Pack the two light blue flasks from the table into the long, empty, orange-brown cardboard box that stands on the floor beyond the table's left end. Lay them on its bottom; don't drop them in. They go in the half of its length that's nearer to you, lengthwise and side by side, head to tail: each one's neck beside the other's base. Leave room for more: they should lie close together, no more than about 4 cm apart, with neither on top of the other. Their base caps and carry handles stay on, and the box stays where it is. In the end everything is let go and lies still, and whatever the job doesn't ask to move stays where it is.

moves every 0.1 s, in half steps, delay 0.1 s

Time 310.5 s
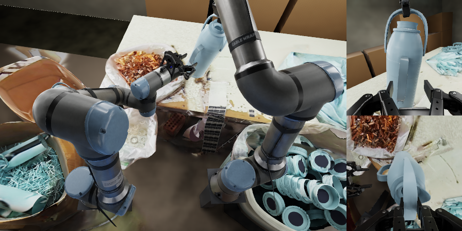C560 R552632442500600500574500567025 L525667428567520571568521430064

L534508558508498512500
L529508543504498507500
L522508529
L514506516
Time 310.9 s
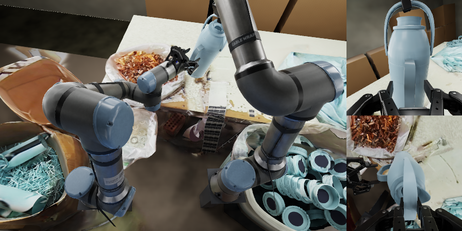C560 R552632442500600500574500567025 L528668433566521572568526431064

L509504510
L506502504
L503502503
hold
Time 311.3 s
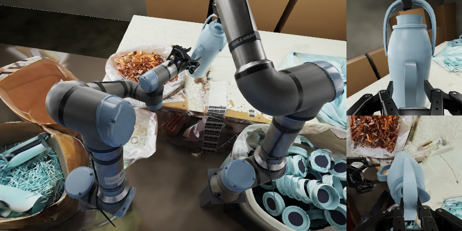C560 R552632442500600500574500567025 L529668434566521573568526431064

hold
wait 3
L500500500500500500460
L500500500500500500460
L500500500500500500460
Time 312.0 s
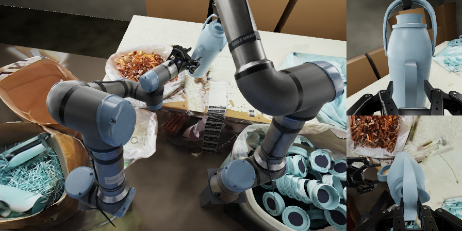C560 R552632442500600500574500567025 L529668434565521573568526431058

hold
L500500500500500500460
L500500500500500500461
L500500500500500500475
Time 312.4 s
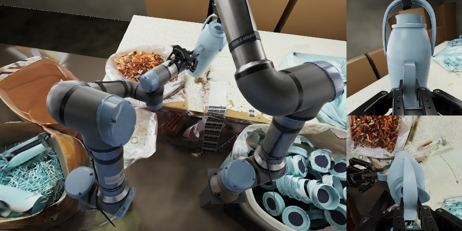C560 R552632442500600500574500567025 L529668434566521572568526431024

L500498500500500500476
L500498500500500500476
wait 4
L499498498
L499498498
L499500498
L499500498
L497500499
L497500499498502501490
R499506504494502508490 L489498499494502506490
